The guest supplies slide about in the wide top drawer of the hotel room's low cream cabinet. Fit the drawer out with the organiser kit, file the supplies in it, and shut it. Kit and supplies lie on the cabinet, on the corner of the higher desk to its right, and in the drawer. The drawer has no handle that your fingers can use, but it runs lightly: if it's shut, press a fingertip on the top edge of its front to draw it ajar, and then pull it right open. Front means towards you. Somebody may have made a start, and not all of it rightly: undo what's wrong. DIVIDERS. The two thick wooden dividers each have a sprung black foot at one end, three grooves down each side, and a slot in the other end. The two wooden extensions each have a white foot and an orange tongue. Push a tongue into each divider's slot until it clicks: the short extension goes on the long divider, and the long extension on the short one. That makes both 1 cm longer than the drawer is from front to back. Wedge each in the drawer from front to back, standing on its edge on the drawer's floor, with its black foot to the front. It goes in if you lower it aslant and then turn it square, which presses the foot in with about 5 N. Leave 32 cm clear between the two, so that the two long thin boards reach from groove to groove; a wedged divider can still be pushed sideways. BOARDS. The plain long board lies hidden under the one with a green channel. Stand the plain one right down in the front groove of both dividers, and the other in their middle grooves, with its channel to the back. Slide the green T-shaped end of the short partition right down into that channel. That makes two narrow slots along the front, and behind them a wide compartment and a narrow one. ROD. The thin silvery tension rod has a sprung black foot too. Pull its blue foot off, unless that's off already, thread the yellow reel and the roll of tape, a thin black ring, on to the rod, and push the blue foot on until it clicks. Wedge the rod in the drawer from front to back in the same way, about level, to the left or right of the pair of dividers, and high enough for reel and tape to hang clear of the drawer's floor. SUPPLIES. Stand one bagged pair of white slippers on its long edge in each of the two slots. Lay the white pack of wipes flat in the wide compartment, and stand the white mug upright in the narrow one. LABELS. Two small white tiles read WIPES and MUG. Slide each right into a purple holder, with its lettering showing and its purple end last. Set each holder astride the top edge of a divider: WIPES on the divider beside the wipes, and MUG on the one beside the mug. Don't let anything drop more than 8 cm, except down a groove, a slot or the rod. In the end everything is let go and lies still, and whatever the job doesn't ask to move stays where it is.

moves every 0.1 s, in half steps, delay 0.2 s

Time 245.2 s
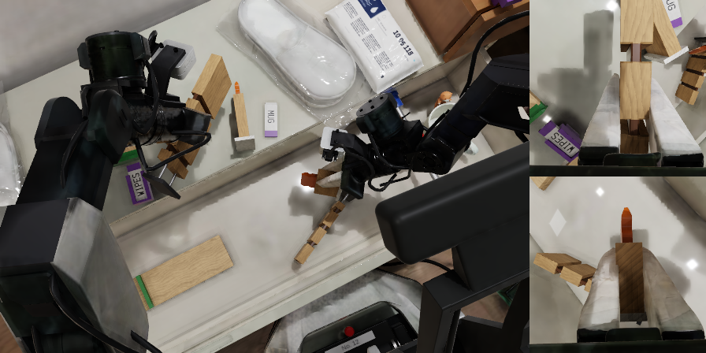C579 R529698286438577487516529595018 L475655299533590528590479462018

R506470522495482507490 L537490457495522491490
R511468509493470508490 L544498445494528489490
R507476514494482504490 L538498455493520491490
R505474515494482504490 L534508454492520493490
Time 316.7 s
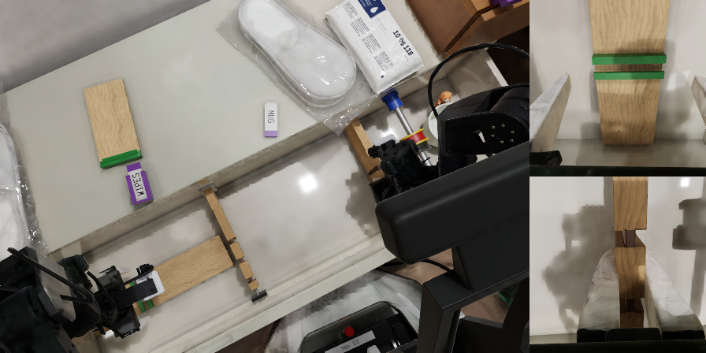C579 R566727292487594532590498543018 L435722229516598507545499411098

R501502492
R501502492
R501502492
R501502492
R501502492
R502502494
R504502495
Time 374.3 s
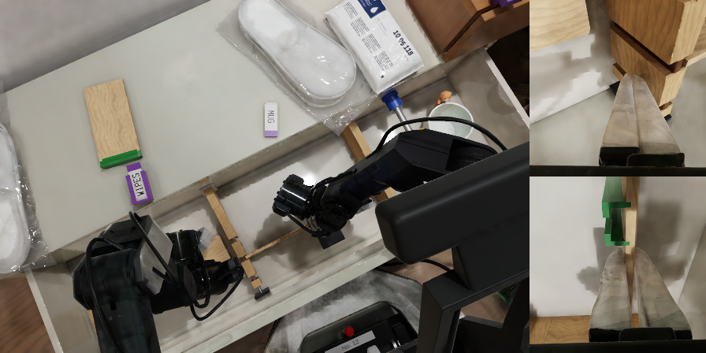C579 R530725266498600500545501411010 L486724239553584509577448537000

R501480503 L464486487506512507540
R503456503 L454504479509524510540
R501442503 L442508478510526513540
R499440502 L440510482510526513540
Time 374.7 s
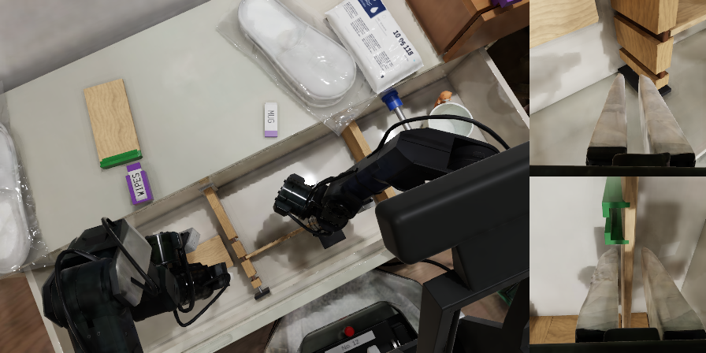C579 R530723266498600500545501411019 L482718238551585509582448526021

R503468499 L441510485511526511540
R504492500 L441510485513528512538
R507504499 L440510482513528512522
R507506499 L441510480511526511508
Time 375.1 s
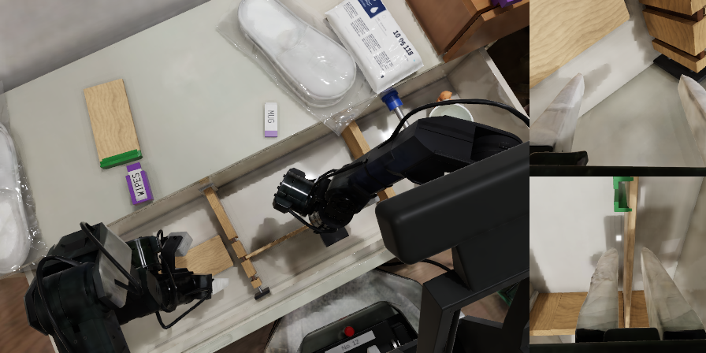C579 R529713267497600500545502411019 L472719236547588508588453500083

R507506499 L441510480510526513500
R507506499 L443510481513528512500
R507506499 L443510481513528512500
R504504500 L441510480511526511500
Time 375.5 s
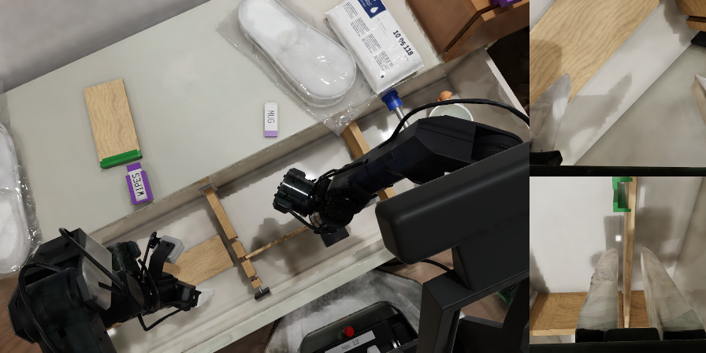C579 R529713267497600500545501411019 L463721234542590509588461474097

R504504500 L443510481511526511500
R504504500 L441510480511526511500
R504504500 L444510479511526511500
R504504502 L442510478513526512500
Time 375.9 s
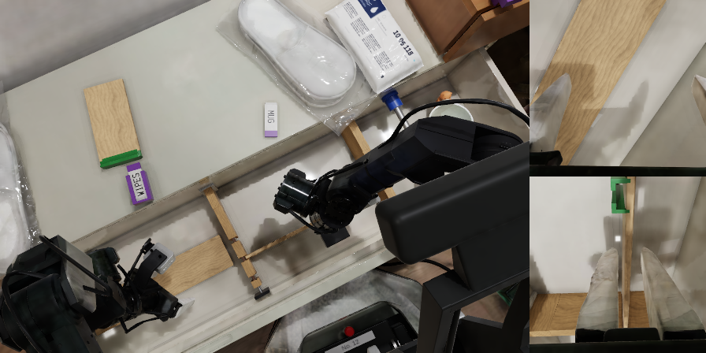C579 R529713266497600500545501411019 L452722233538592511580473446097

R504506502 L444510477513526512500
R504504500 L443510476511526511500
R504504500 L447508481509524510500
R504504502 L453506483507520509500
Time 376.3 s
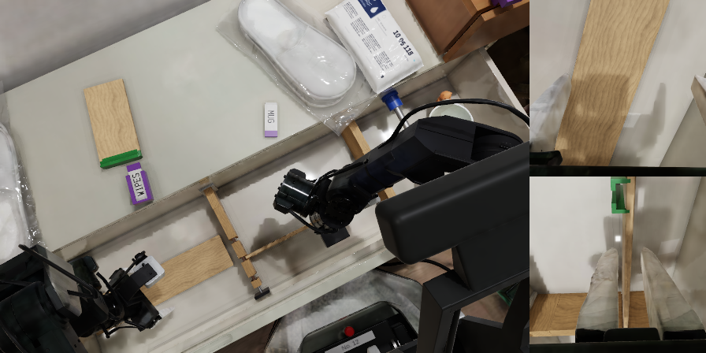C579 R529713266497600500545501411019 L443724231534593514567487427097

R504506502 L462506482506516507500
R504504500 L475504483500506504500
R504504500 L477504482498504504500
R504504500 L478504485500508504500
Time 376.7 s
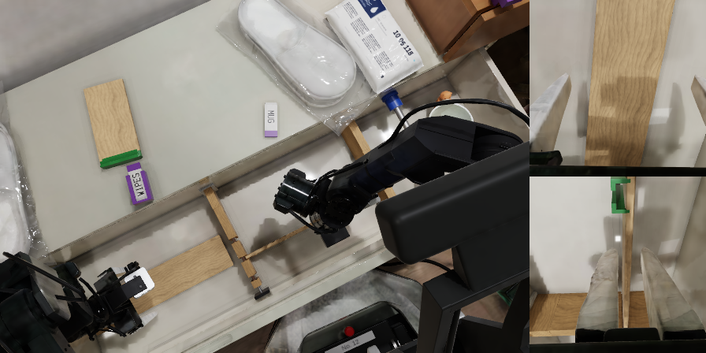C579 R529713266497600500545501411019 L437725230532593516557494418097

R504504502 L476504486502506505500
R504506500 L478502485501506503500
R504506500 L476502484500506504500
R504504500 L476504486500506504500
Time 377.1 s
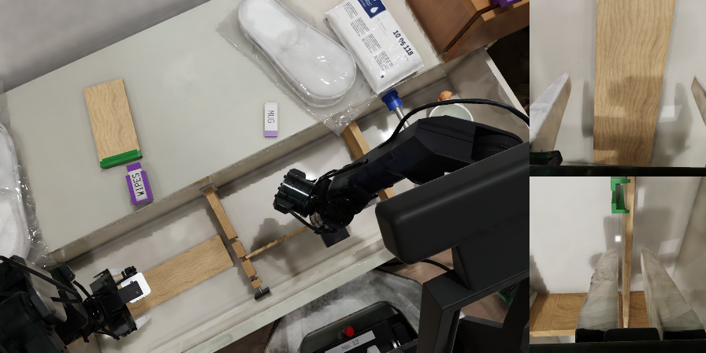C579 R529713266497600500545501411019 L434725229532593518551499414097

R504504500 L482504486
R504504500 L488502487
R504504502 L493500486
R504504502 L493500486
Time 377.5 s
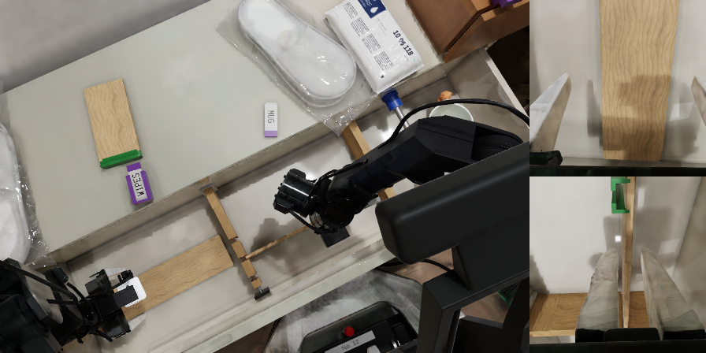C579 R529713266497600500545501411019 L432726229531593518548502412097

R504504500 L493500486
R504504500 L493500486
R503504499 L493500486
R502504501 L496500490
R504504502 L498500495
R504504500
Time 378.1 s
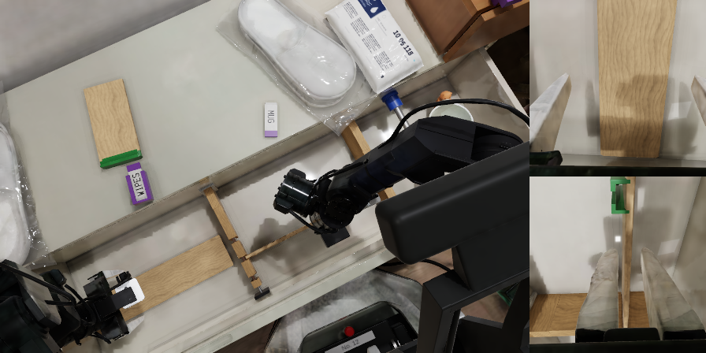C579 R530713266497600500545501411019 L431726228531594518548501412097

R503504499
R503504499
R503504499
R504504502
R504504502
R503504499
R503504499
R503504499
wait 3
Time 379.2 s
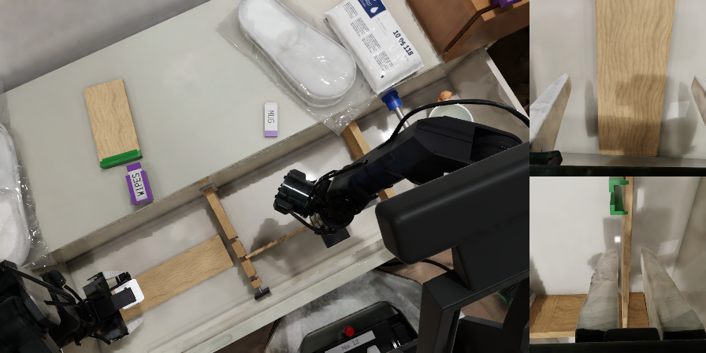C579 R530713266498600500545501411019 L431726228531594517548500413097

hold
L499522497
L500540496
L501546492
L502528496
L502522505
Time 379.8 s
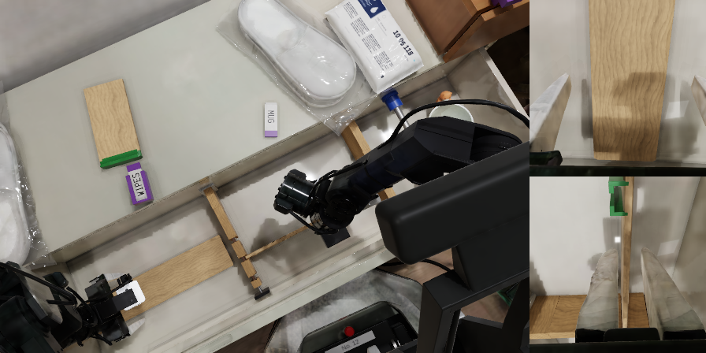C579 R530714266498600500545501411019 L431731225531594516549499413097

L503522508
L503522508
L505520504
L502518505502502501500
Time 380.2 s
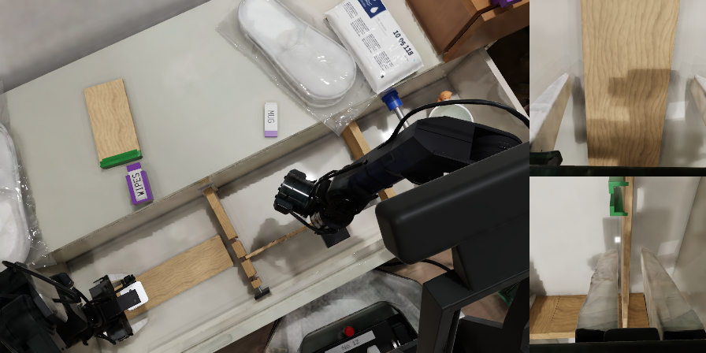C579 R530714266498600500545501411019 L431735225531594516549499413097

L501518507
L503518508
L504516506
L504508506
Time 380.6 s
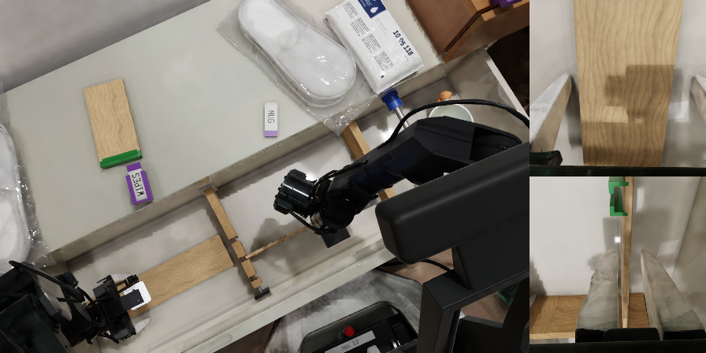C579 R530714266498600500545501411019 L431738226531594516548499413097

L502506505
L502506505502502501460
L502506505502502501460
L502506505502502501460
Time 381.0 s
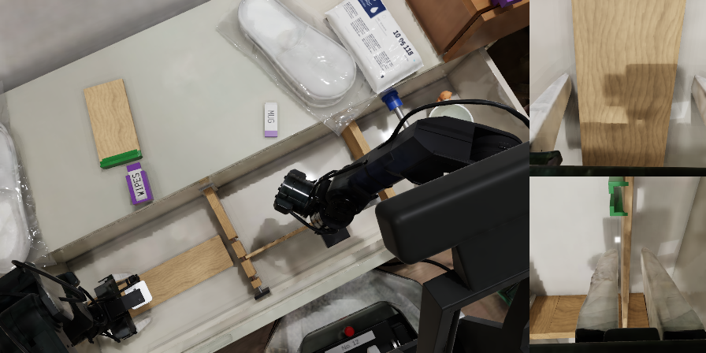C579 R530714266498600500545501411019 L431738226531594516548499413084

L503506503502502501460
L503506503502502501460
L503506503502502501460
L503506503
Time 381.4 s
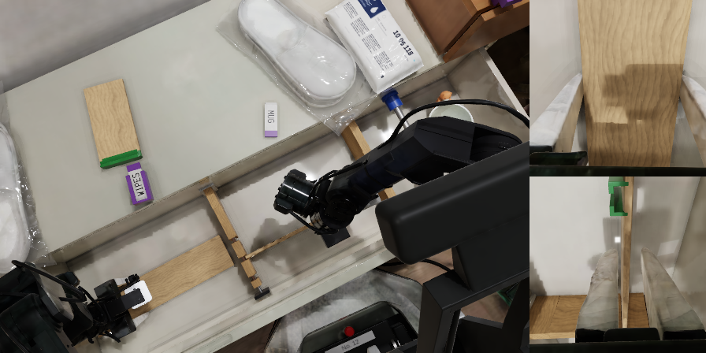C579 R530714266498600500545501411019 L431738226531594516549499413076

L503506503
L503504503
L503504503
L503506503
L503506503
L503504503
L503506503
R495458511504488506517 L503468503
R491416522508476512517 L503432503
R483386532512472518508 L504402510499498497490
R476380531513472521500 L504392517499496497490
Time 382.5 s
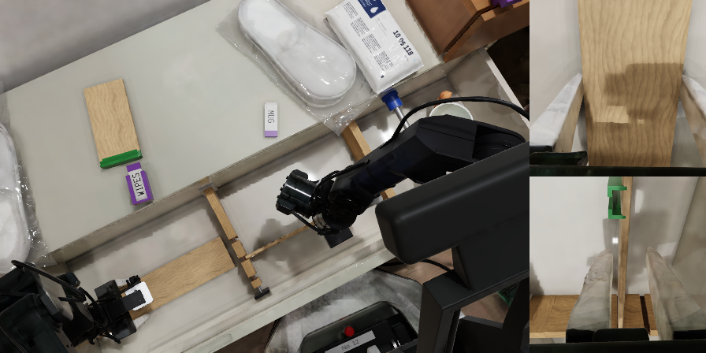C579 R531711267497600501550502414031 L432736225531594516548499412076

R486388524510470517500 L529400525492490488490
R488392523510470517500 L554408531484484481490
R487390527510470517500 L570414540483484478490
R487388527509470519500 L578416543483486478490
